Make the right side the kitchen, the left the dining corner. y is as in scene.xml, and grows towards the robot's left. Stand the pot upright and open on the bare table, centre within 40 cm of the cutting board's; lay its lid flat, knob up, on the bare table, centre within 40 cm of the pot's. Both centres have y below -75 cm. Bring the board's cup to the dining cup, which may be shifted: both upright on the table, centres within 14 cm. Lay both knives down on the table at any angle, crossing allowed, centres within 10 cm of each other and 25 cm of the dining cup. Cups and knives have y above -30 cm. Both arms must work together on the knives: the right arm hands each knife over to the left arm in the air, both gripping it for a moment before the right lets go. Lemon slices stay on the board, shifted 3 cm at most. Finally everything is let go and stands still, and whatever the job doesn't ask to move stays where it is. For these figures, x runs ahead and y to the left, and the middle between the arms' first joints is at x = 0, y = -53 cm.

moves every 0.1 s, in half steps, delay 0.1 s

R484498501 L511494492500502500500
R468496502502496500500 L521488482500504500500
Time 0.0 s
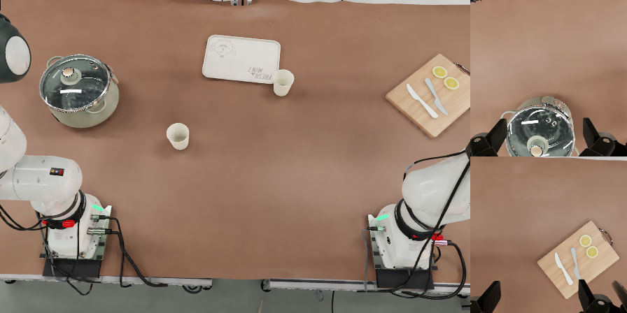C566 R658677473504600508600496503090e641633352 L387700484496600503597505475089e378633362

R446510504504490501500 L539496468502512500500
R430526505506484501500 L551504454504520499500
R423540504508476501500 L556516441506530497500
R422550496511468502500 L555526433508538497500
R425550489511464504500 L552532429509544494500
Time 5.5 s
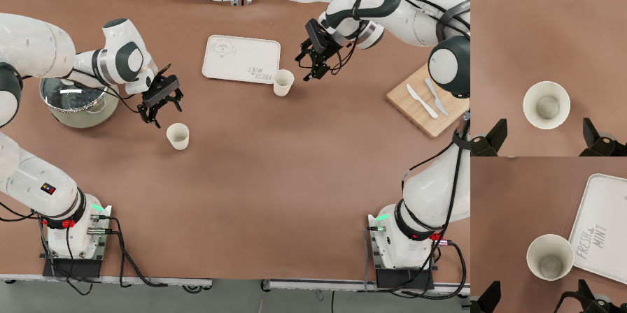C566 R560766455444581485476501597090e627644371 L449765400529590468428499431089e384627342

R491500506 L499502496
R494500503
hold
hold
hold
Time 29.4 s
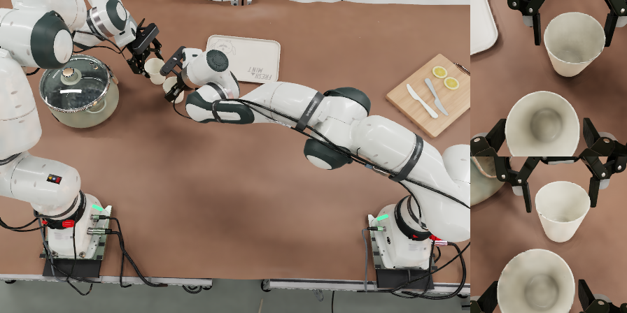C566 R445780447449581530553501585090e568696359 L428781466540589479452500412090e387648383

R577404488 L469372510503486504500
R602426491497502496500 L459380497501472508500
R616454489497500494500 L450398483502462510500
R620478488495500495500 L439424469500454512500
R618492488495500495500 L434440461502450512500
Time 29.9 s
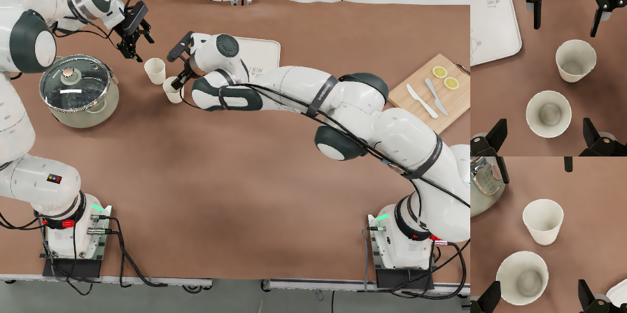C566 R457767450452581532556500583090e572679358 L423759467542590487469501405090e383639372

R614496487493500495500 L428450460502448512500
R608494488493500497500 L426452461502448512500
R604490489493500497500 L426454461502446512500
R602488489493502497500 L422456462503446514500
R602488489493502497500 L419460460503446514500
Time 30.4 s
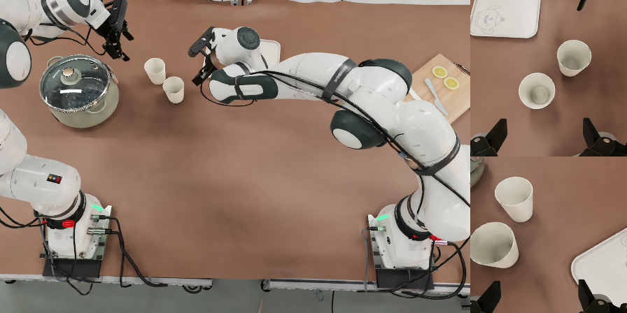C566 R476767454457585532559499581090e579667358 L410750461540592500503499400090e378630355

R600488490494502499500 L417460458503448514500
R602490489494500499500 L415462459503448514500
R600490490494500499500 L413462461503448514500
R600490490494500499500 L413464461503448514500
R596490490494502499500 L414464463500446512500
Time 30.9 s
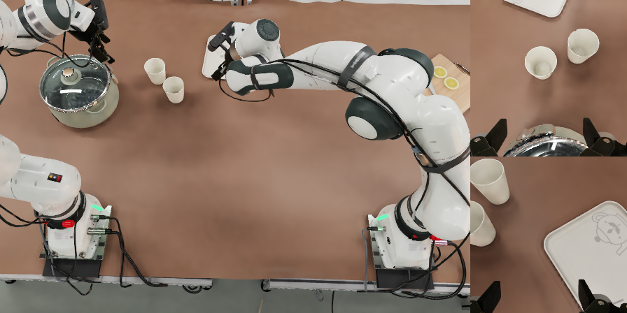C566 R493766458462587531562499579090e585659359 L396744453533594510536498407090e374626339

R595490488494502499500 L414464463500446512500
R593490487494500499500 L412464465500446512500
R595490487493500497500 L412464465500448512500
R595490488493500497500 L412464465500448512500
R597490486493500497500 L414466465501448514500
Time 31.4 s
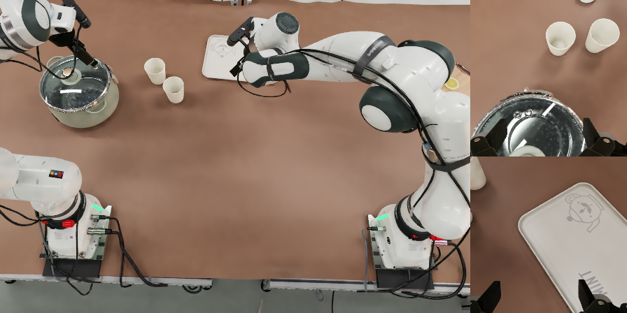C566 R510766461466589530565499576090e592653360 L381739445525595516566496425090e373626325

R597490486493500497500 L414468465500446512500
R599492486491500498500 L416478465500452512500
R601492485491500498500 L416486465500460510500
R597490484493500497500 L421492468500466510500
R596490482493500497500 L443494480500478510500
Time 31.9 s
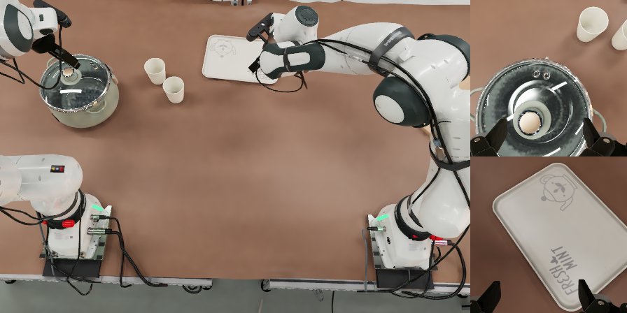C566 R528766465471591528569499573090e598649360 L367737437516597520585496448090e374626315

R596490478493500497500 L464494492502488510500
R591490477493500497500 L480492502501494508500
R593490477493500497500 L487490508503498508500
R595490476493498497500 L488488510504498509500
R593490477493498497500 L486488511504500509500
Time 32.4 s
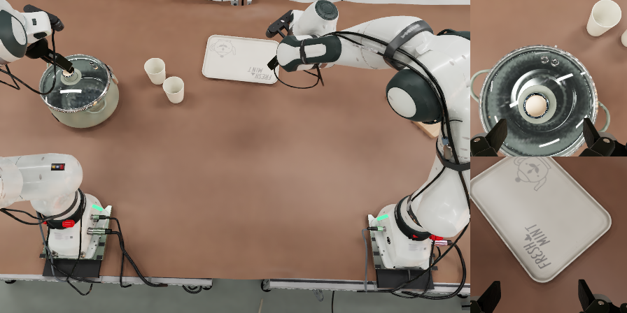C566 R546766466475593526572500569090e604645360 L364738435515597520588496452090e375627313

R595490476493498497500 L486488513504500509500
R597490474495498497500 L486488513504500509500
R593490473495498497500 L488488512503498508500
R592490471495498497500 L492488510
R594488468495498497500 L495492507
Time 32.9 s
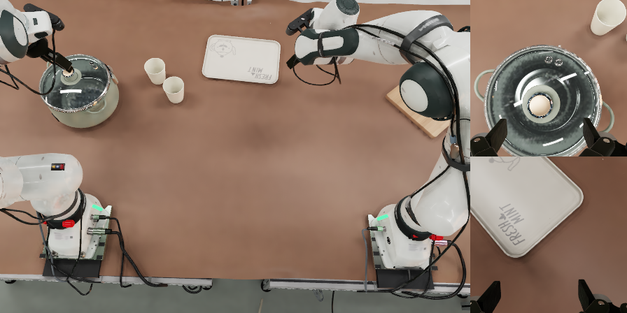C566 R563766467479595523575500566090e610642359 L363737436512597521588500452090e375627313

R590488469495496497500 L497494505
R592488467493496497500 L499498504
R593488466493498495500
R587488466495498497500
R587488466495498497500
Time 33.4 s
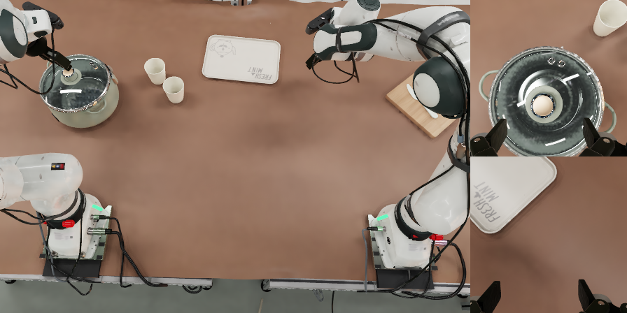C566 R582766466484597520578500563090e616639358 L362736436511597522588501453090e376627312

R586490462495498497500
R585490462495496497500
R586490462496496499500
R586488460494496499500
R582488460494496499500
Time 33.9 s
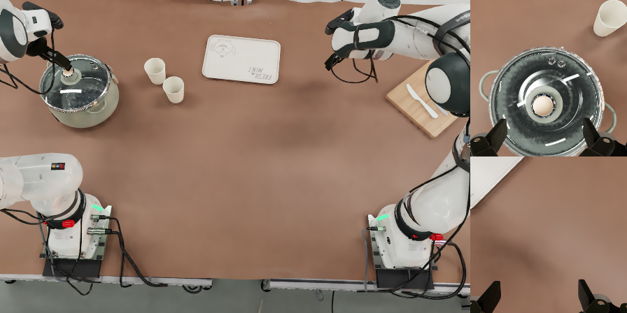C566 R599766464488598517580500560090e622636356 L362736436511597522588501453090e376627312

R584488458496498499500
R583488456496498499500
R577490455496496499500
R579488455496496499500
R579488455496496499500
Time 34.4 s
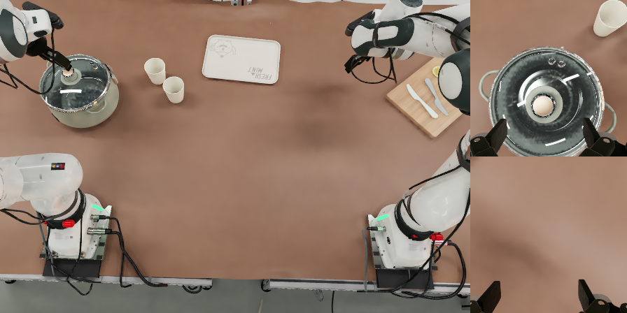C566 R617766460492599514582499557090e627634354 L362736436511597521588500453090e376627312

R575488456496496499500
R575488454496496501500
R577490453494496501500
R573490454496496501500
R575490456496496501500
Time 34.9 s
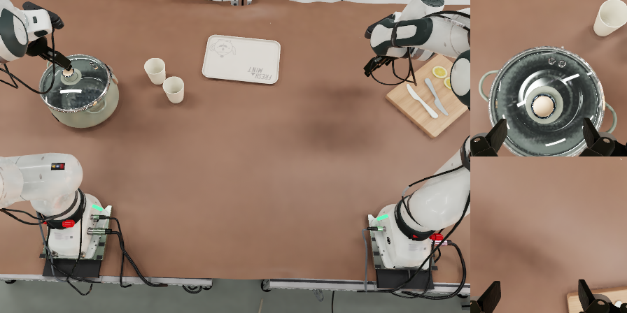C566 R634766455495599509585499553090e632633352 L362736436511597521588500453090e376627313

R573490456496496501500
R569490457496496501500
R571492456496496501500
R572492458496498501500
R568494459496496501500
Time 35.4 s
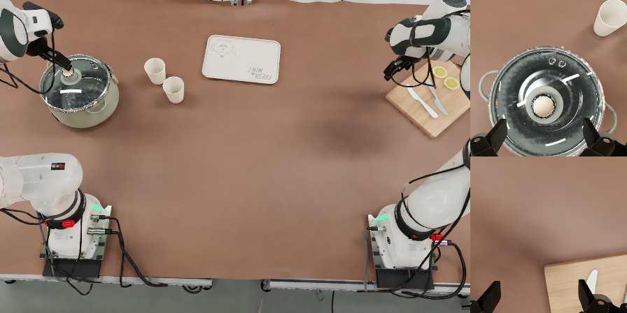C566 R652766450498600505587499550090e636632351 L362736436511597521588500453090e376627313

R570494459496496501500
R570496461496496501500
R566496461496496501500
R568500463
R563502468498494502500
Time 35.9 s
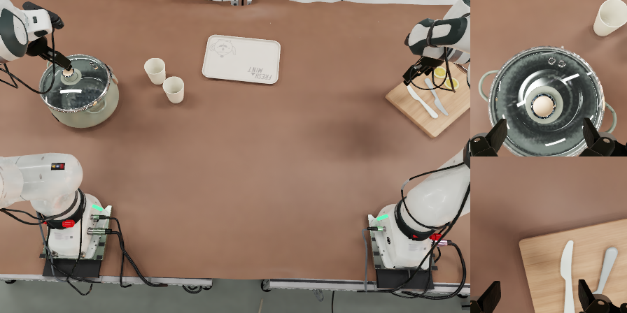C566 R668766445501600501589499547090e639632351 L362736436511597521588500453090e376627313

R556504471498494502500
R542506476498494502500
R531512482498492502500
R522516486500492502500
R518520489500492502500
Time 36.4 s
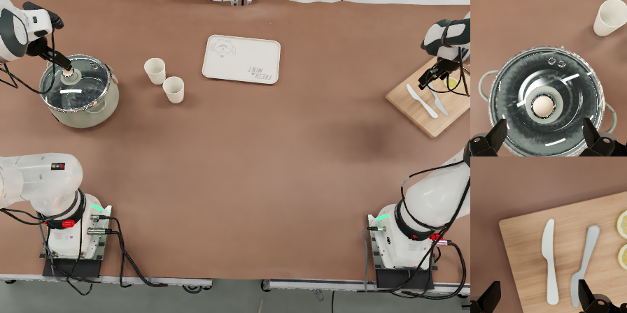C566 R679766441501600500589499545090e641632351 L362736436511597521588500453090e376627313

R515522491500492502500
R511522494500492502500
R508520497502492502500
R508520501503492504500
R509518502505492503500
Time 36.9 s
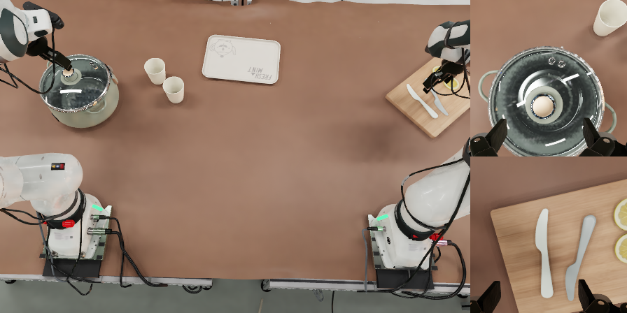C566 R683769439501600498589500546090e642633352 L362736436511597521588500452090e376627313

R505516505505494503500
R499514508505494503500
R494512509505494503500
R492510512505494503500
R490510512507494503500
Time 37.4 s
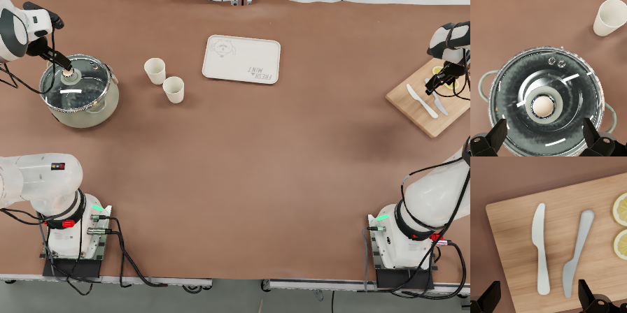C566 R685769438502600498589500546090e642633353 L362736436511597521588500452090e376627313

R490510512507494503500
R491510508505494503500
R491508504503496504500
R492506501
R496502499
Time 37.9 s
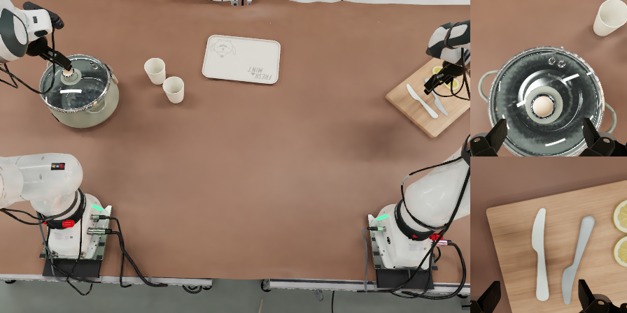C566 R684771440500600500588500548090e642634354 L362736436511597521588500452090e376627313

hold
hold
hold
hold
R498498498
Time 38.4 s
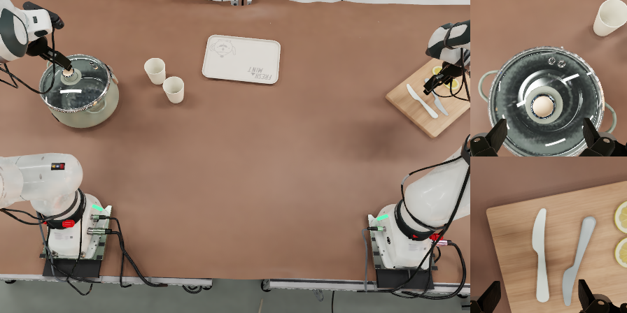C566 R684771439500600500588500548090e642634354 L362736436511597521588500452090e376627313

R496496499
R498496498
R498496498
R498496498
R498512498500498500460 L501510504500500500487
R497528496500498500460 L499522508500500500487
R499550496500498500460 L501538514500500500487
R503568495500498498466 L500554522
R509562496497500496482 L500554522
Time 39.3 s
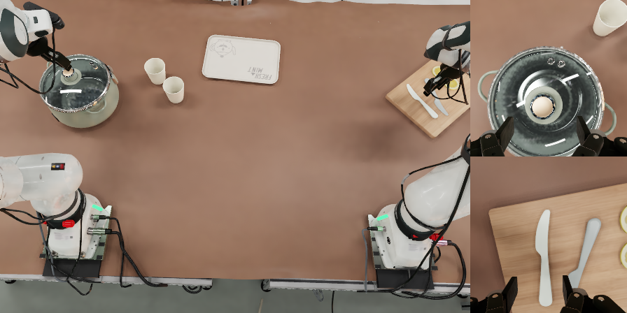C566 R682775439498600502587501549048e641634356 L363738437511597521588500452077e375627315

R512562498495500495491 L500558522
R510556500 L500556520
R509544504 L499546516
R509540506 L501542514
R509536506 L500542512
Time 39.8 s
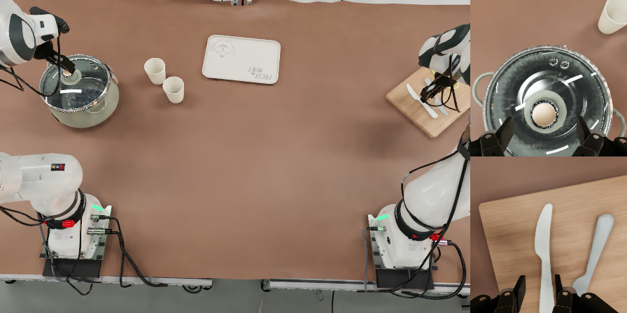C566 R682783437499600501587500549038e640637361 L363744439510597520588500453077e374626320

R510528508 L502536510
R510528508 L501536508
R510528508 L501536506
R510528508 L499536506
R510530508 L499538506
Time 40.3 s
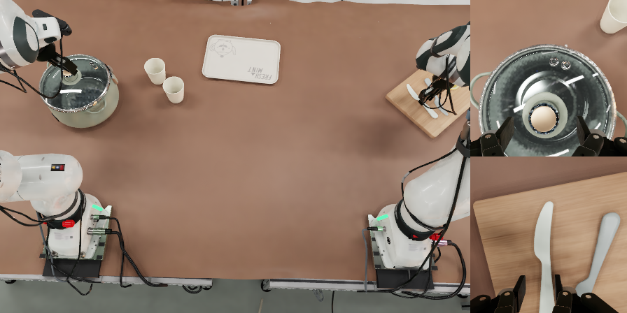C566 R682786437499600501587500549038e640639364 L363747439510597520588500453077e374626323

R510532510 L499540506
R510530510 L499538506
R510524510 L499532506
R510518512 L499528506
R510514512 L499522506
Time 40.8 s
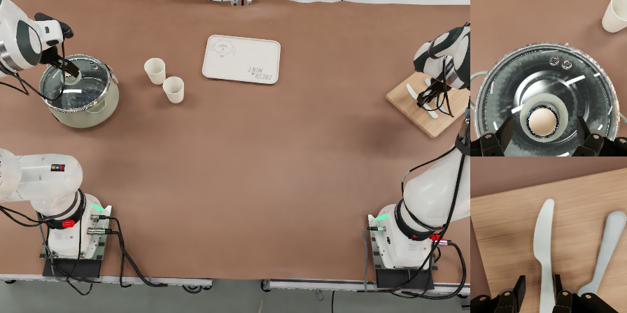C566 R682789437500600501587500549038e640640366 L363750439510597520589500454077e374625325

R510512512 L499520506
R510512512 L497520507
R508512511 L497520507
R505510507 L497520505
R503506504 L498514502
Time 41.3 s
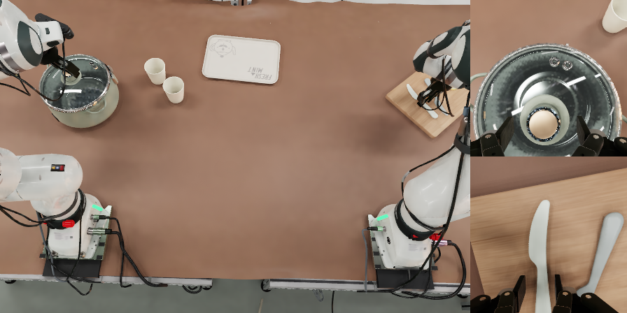C566 R684790438501600500587499549038e640641367 L363751440511597521588500453077e374625326

L500508500
hold
R498496498 L502496500
R497494496 L500494500
R497496496 L500494500
R497496496 L500494500
R497496496 L500494500
R497494496 L500494500
R498494498 L500494500
R498494498 L500494500
R498494498 L500494500
R498494498502498502462 L500496500502500500460
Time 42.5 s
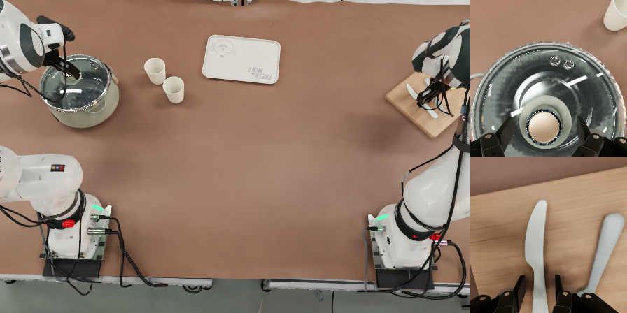C566 R684791438501600499587500549038e640642369 L363753440511597521588500452077e373625328

R498494498502498502462 L500496500500500500460
R498496498500500502464 L502498498500500500460
R497498496500500500480 L502500498500500500460
R495500497500500500487 L502502498500500498460
R497502496500500500487 L502502498500500500460
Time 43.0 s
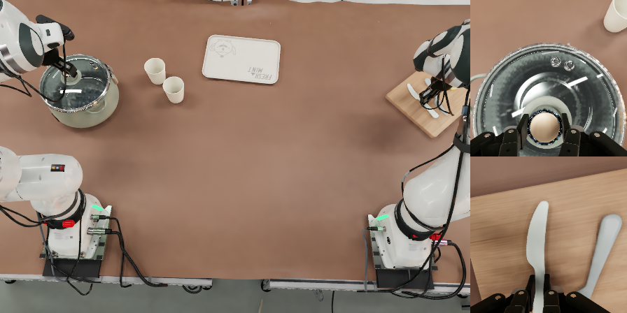C566 R684790439500600500587500549014e640641368 L363752441511597521588500453043e373625327

R497502496500500500487 L502502498500500500460
R497502496
hold
hold
hold
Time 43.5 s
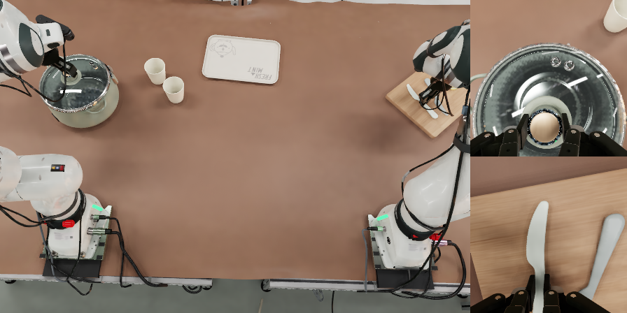C566 R684790438500600500587500549014e640641368 L363752441511597521588500453043e373625327

hold
hold
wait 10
R500484500 L502484498
R500468500 L502468498
R484436513500510500490 L518434499
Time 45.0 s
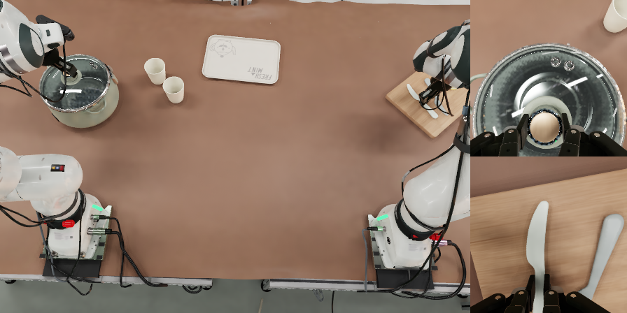C566 R684789439500600501587500549014e640640366 L363752440511597521588500452043e374626326

R469408522498520500490 L533400502500502500490
R451406531496530499490 L556396504500504500490
R442412539496538499490 L569400512
R441430543496542499490 L575420519503502504490
R445444545495544497490 L575438523501504504490
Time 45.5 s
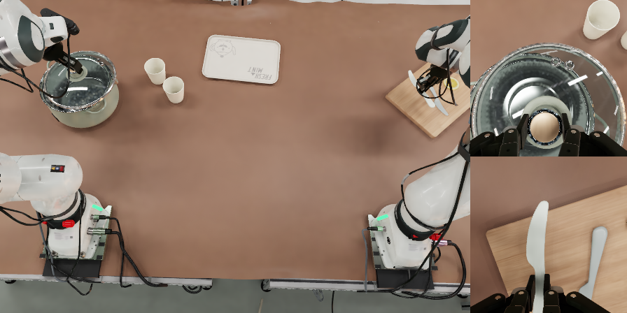C566 R674775445498600503595501532014e639636359 L374742438514597520586498449043e375626318

R449454546493544495490 L576454525501504504490
R452456550493544495490 L576462527501504504490
R450454550493544495490 L577464531503504504490
R450452550493546495490 L579466532503504504490
R450452548493546493490 L582470536502504502490
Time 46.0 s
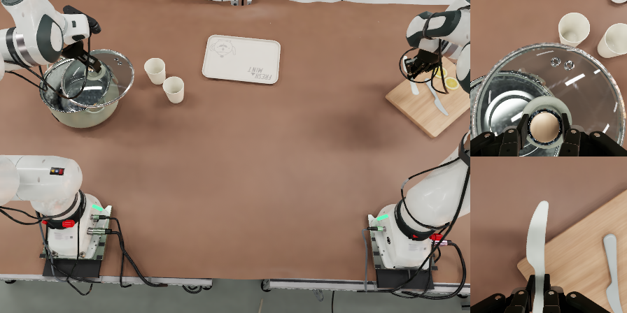C566 R662767454497600503600503503014e636635357 L391741437514597519583499444043e376626316

R448454546493546493490 L585472539502504502490
R447454544493546493490 L587478541502504502490
R445454543493546493490 L592482544502504500490
R444456541494546491490 L594488548504504499490
R444456539494544491490 L597490551504504499490
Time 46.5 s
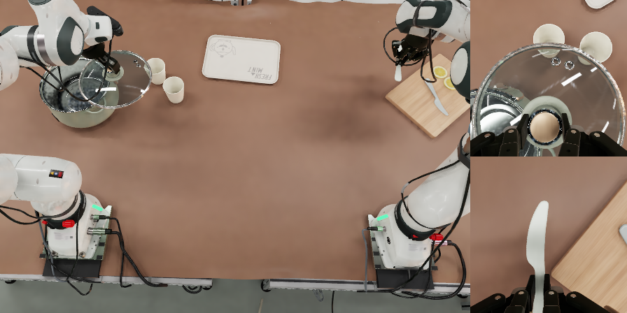C566 R649758461496600503596505472014e633635357 L406741436514597518579500439043e377626318

R441456535494544491490 L599492551504504497490
R441456533492546491490 L601494551502504498490
R441456531492546491490 L600494549502504498490
R440456529494546491490 L602494548502504498490
R440458527494546489490 L604494546502504498490
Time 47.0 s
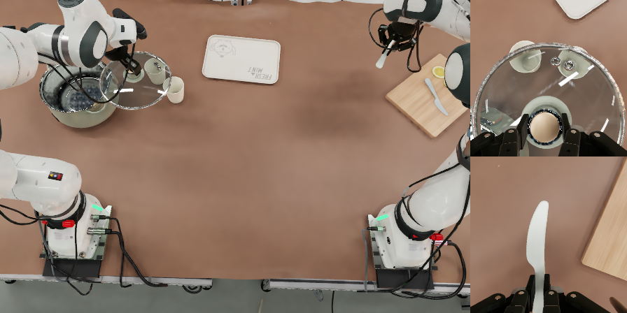C566 R634750467495600502584505445014e630635356 L423743437515597517575500434043e380626324

R438460526494546489490 L604496546502504498490
R435462524494546489490 L604496544504504497490
R435464524494546489490 L604496544504506499490
R434476526494542489490 L605498542504506499490
R432486529494538489490 L607498539504506501490
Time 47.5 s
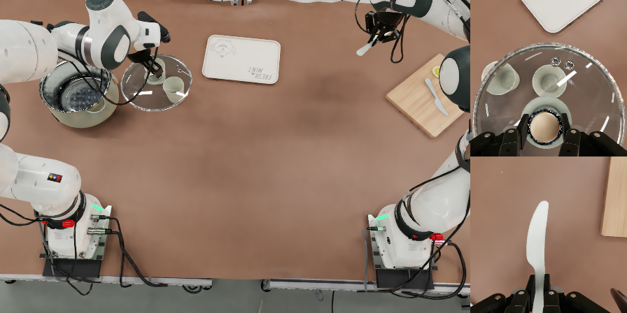C566 R619742469495600502564505423014e626635355 L440746436517597516572499430043e383626332

R436498530494532487490 L605498540504506499490
R456510526495522487490 L607498537504506499490
R476518525496512489490 L609500537504506499490
R493522520496506489490 L604500536504506499490
R503518518496504491490 L610500533502506500490
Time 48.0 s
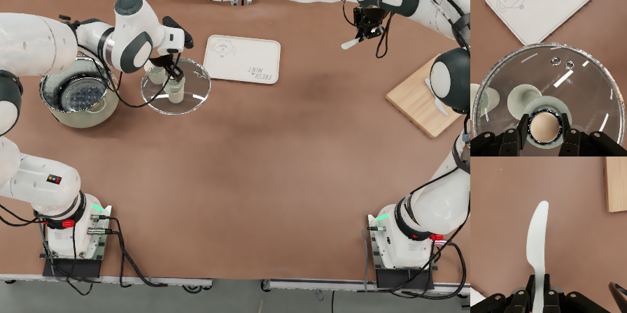C566 R610741471496600501554503416014e623636356 L456749435517597515567500426043e386627340

R503514518496504491490 L612500532502506500490
R501510518497502492490 L609498531504506497490
R501508518499502492490 L611500528504506497490
R501508518497502492490 L613500526504506497490
R503510516497502492490 L609500527
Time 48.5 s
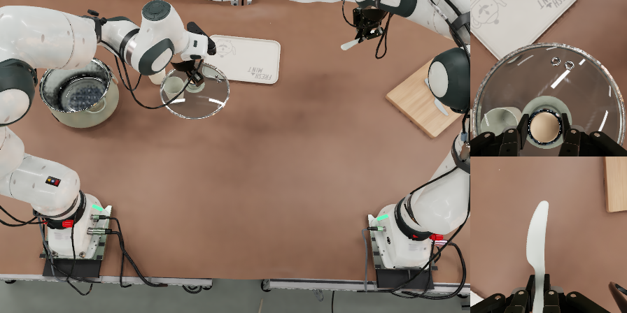C566 R610742471497600501553503415014e622637357 L472752432518598514562500422043e390629348

R503510516497502492490 L612500524504504497490
R502508512499502492490 L614502522504504497490
R503504508 L612502522504506497490
L613502518504506497490
R501496496 L613502516502504498490
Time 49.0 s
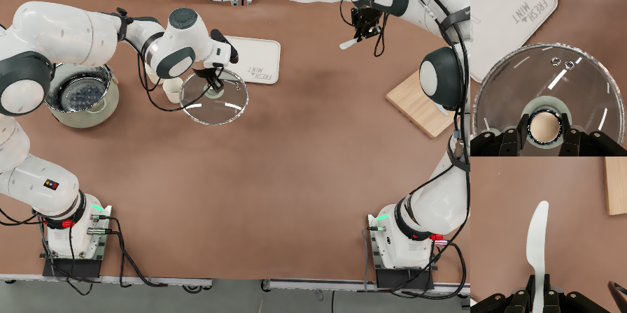C566 R610744474500600500552500415014e620639360 L489755428519597513557500418043e396633356

R503494493 L609502517502504498490
R503494493 L608502515502504498490
R503496493 L608504513502504500490
R501496494 L602504514504502499490
R499496492 L604504511504502499490
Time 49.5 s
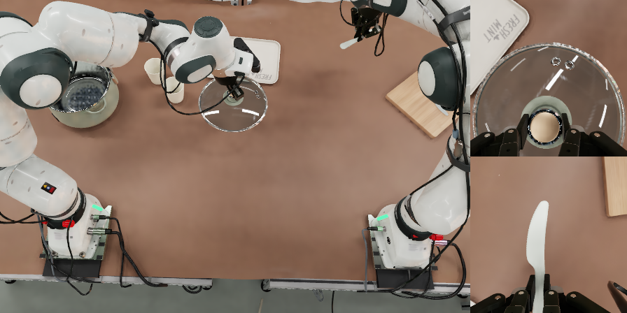C566 R611744474501600500552500415014e620639360 L506758422520597511551499414043e403638362

R499496492 L606504511504502499490
R499496492 L600504514504502499490
R499496492 L602506512504502499490
R499498492 L604506511504502499490
R499500494 L600506512504502501490
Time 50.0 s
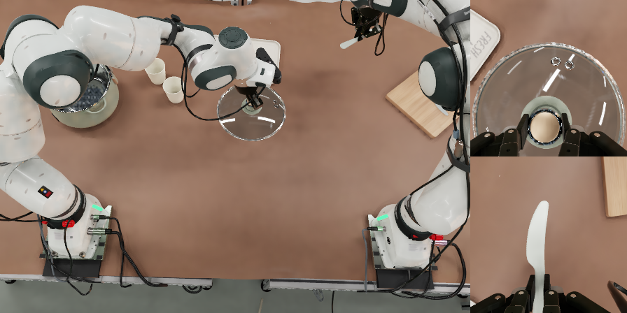C566 R611743474501600500552500415014e620639360 L521761415521597510546499411043e411644365

R499502494 L602508512504502501490
R499502496 L604510511504502499490
L600510514504502499490
L602512514504502499490
L604512513504500499490
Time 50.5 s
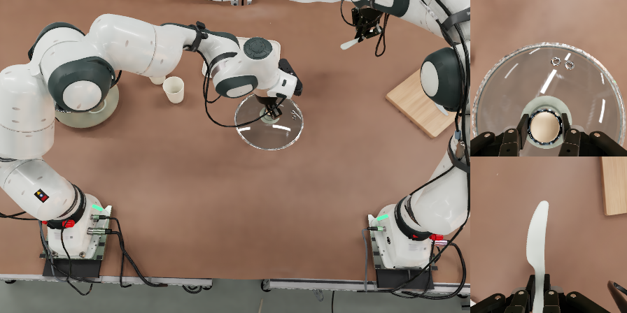C566 R611743473501600500552499415014e620638359 L537764408521597507539498408043e420651367

R499502504 L601512516506500499490
R499502504 L602514514506500499490
R501500504 L602518514506500499490
R501500504 L599518516506498499490
R501500504 L601520516506498499490
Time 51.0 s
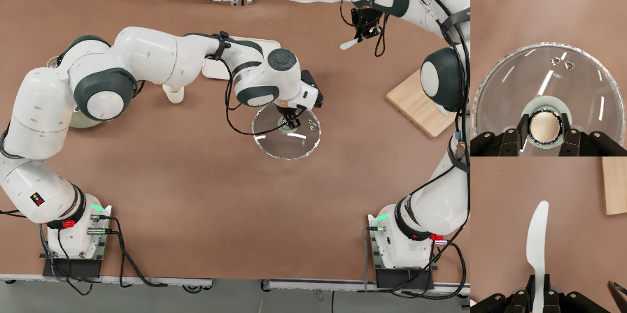C566 R611743473501600500552500415014e620638359 L552767400522597506533498406043e430661367

R501500504 L601524518506496499490
L597524521506496499490
L590532524506494499490
L579534530506494499490
L566534537506492499490
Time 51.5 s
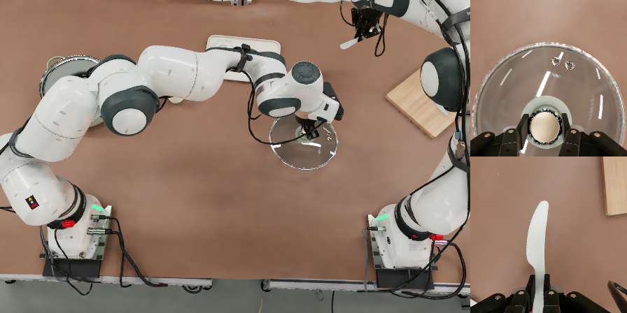C566 R611743473501600500552500415014e620638359 L567772393522597505530498405043e440673365

L553530543506492499490
L537520548506490499490
L524520554506490499490
L512518557506490499490
L507520558506492501490
